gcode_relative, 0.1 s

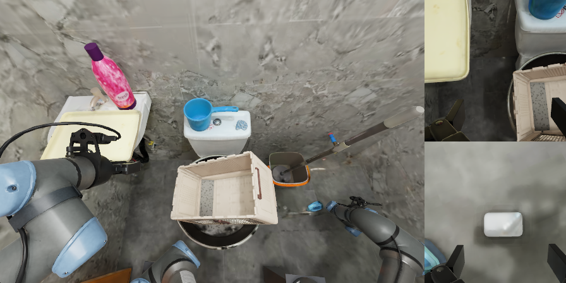R 470 -874 96, 32 -11 -94, -32 -95 0, 88. L 379 368 1028, 49 -1 -87, 2 -100 3, 87. Camera 190 59 1538, 49 6 -87, 7 -100 -3

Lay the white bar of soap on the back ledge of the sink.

T1 G91 G1 X2.9 Y-1.7 Z-7.4 A0.0 B0.0 C0.0 S87.2
